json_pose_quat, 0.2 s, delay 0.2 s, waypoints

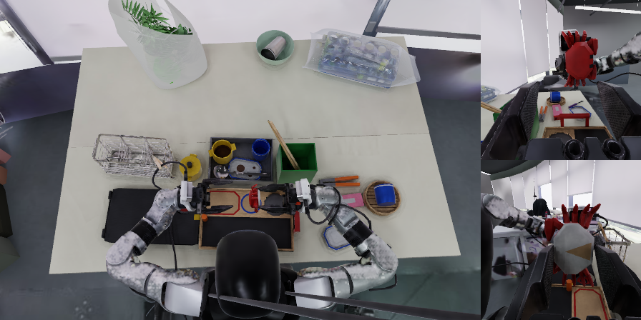R 216 -42 238, 1 99 17, 100 0 -1, 37. L 235 41 217, -1 -95 30, -100 0 -4, 57. Camera -26 20 1103, 37 -1 -93, -3 -100 0
{"right": {"position": [0.216, -0.042, 0.238], "rotation": [0.542, -0.460, -0.451, -0.539], "gripper": 0.037}, "left": {"position": [0.235, 0.041, 0.217], "rotation": [0.561, 0.406, -0.429, 0.580], "gripper": 0.057}}

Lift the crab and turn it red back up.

{"right": {"position": [0.217, -0.028, 0.252], "rotation": [0.558, -0.440, -0.428, -0.559], "gripper": 0.000}, "left": {"position": [0.226, 0.045, 0.219], "rotation": [0.596, 0.374, -0.392, 0.593]}}
